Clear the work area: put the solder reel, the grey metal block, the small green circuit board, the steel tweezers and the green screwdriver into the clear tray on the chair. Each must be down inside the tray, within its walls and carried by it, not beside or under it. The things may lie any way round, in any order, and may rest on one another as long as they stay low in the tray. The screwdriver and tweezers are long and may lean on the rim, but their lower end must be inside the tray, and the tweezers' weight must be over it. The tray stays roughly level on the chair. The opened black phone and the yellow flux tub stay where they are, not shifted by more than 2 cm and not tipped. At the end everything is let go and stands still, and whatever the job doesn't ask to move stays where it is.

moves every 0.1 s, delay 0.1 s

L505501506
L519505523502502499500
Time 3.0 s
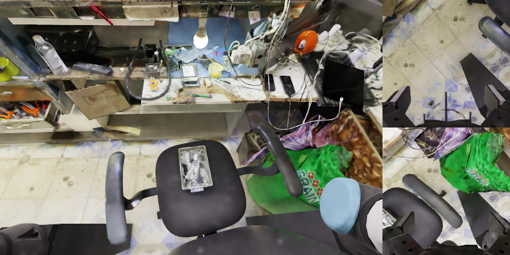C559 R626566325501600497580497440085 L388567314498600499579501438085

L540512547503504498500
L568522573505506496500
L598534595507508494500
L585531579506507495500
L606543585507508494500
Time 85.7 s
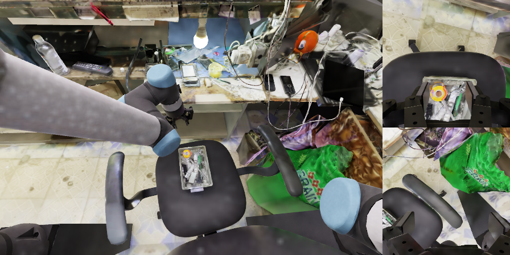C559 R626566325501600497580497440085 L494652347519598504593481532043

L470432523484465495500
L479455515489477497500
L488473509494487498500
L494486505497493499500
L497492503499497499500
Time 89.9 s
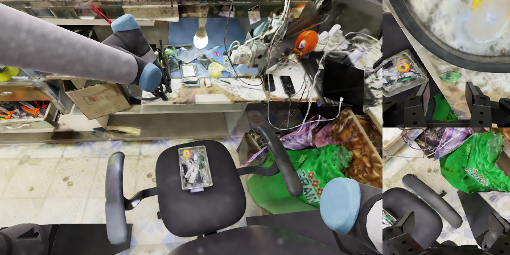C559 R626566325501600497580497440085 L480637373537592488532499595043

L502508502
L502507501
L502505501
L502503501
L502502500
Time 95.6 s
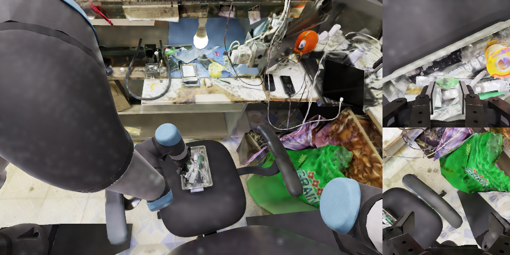C559 R626566325501600497580497440085 L504689308524597494530499596027

L498503499
hold
hold
hold
hold
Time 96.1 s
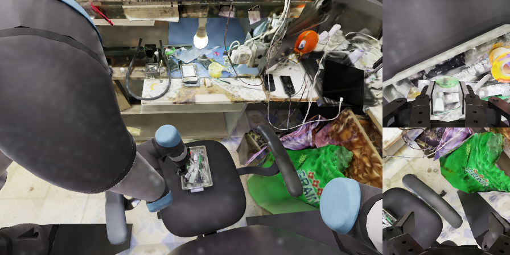C559 R626566325501600497580497440085 L503691308523597494529499596027

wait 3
L501499501
L501499501
L501499501
L501502501
L501506501
L501508501
L500511500
L500512500
L499511500
L499508500
L499506500
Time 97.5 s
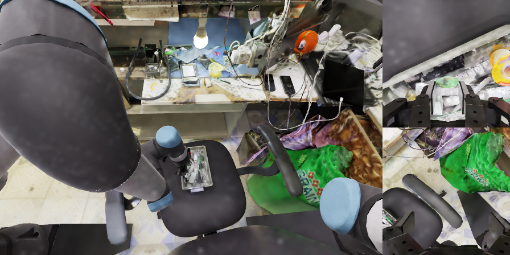C559 R626566325501600497580497440085 L504693308523597494529499596027

L499505499500500500514
L499504499500500500514
L499503499500500500514
L499503499500500500514
L499502499500500500510
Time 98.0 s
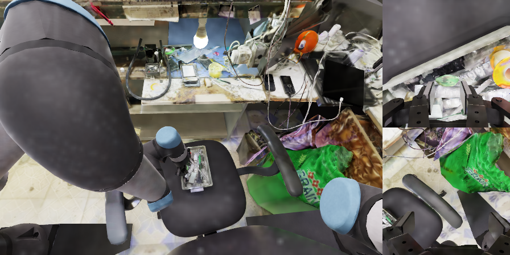C559 R626566325501600497580497440085 L503694308523597494529499596036

hold
hold
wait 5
L500494500
L499488500
L498483501
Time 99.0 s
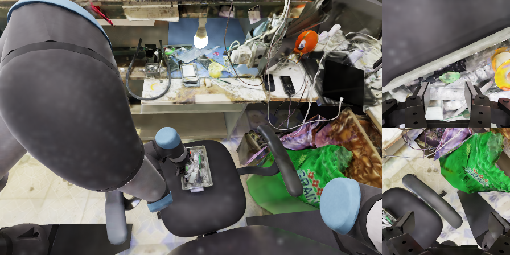C559 R626566325501600497580497440085 L503694308523597494529499596041

L498479501
L499482501
L500486502
L500491502
L501494502
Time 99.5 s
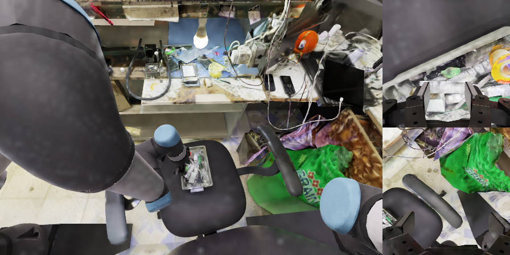C559 R626566325501600497580497440085 L502690308523597494530499596041

L501496502
L501497502
L501497502
L500498502
hold
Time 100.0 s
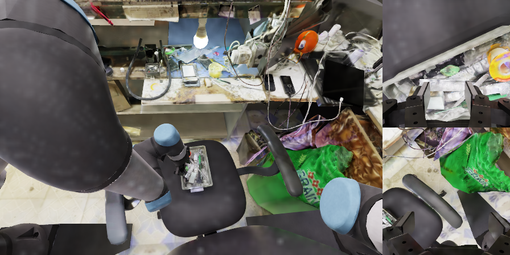C559 R626566325501600497580497440085 L502689308523597494530499596041

hold
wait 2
L501496499500500501500
L501484500501500503500
L501467500501500506500
L499447499502500509500
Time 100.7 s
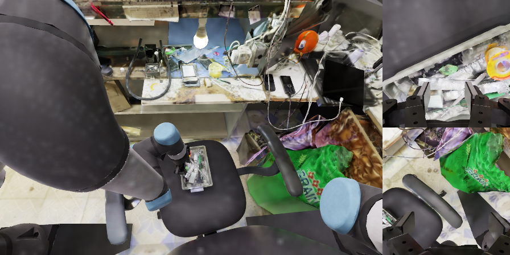C559 R626566325501600497580497440085 L502687309522597494529499596041

L495429497503500511500
L489416494503500513500
L483411492504500514500
L478413490504500514500
L476422489503501512500
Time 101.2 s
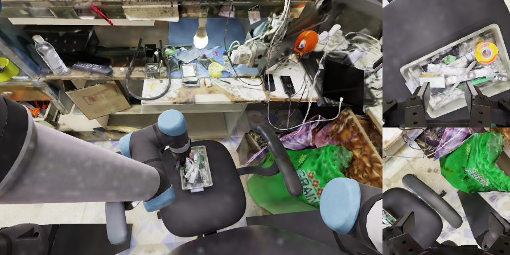C559 R626566325501600497580497440085 L501667308511599497529500596041

L479440491503501509500
L485460493502501506500
L490477495501500504500
L495489497
L498495498
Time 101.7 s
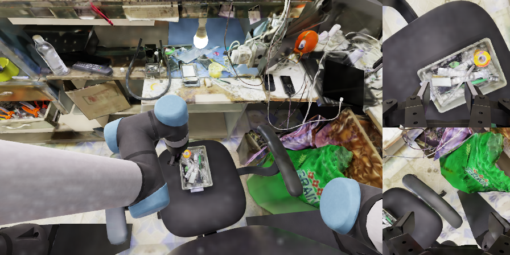C559 R626566325501600497580497440085 L495650306502600499530500595041

L499498498
hold
hold
hold
hold
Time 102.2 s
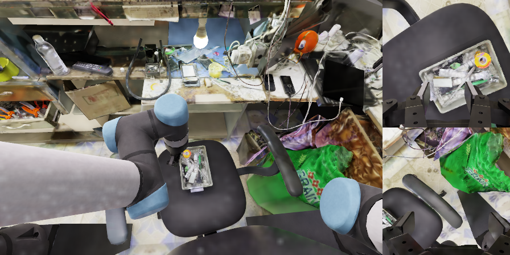C559 R626566325501600497580497440085 L494649306501600499530500596041

hold
hold
hold
hold
hold
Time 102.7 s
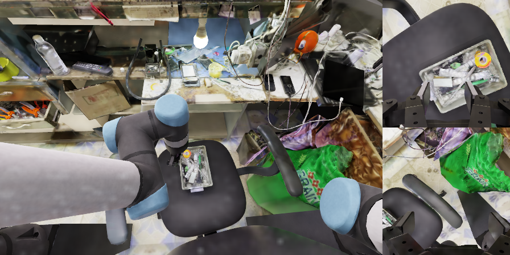C559 R626566325501600497580497440085 L495649305501600499530500596041

hold
hold
hold
hold
hold
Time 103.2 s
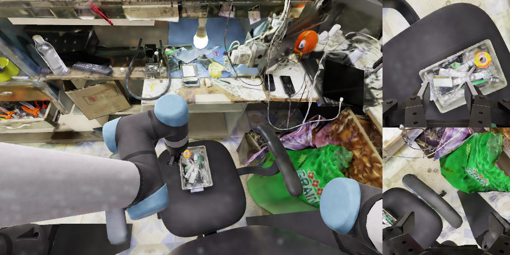C559 R626566325501600497580497440085 L495649305502600499530500596041

done
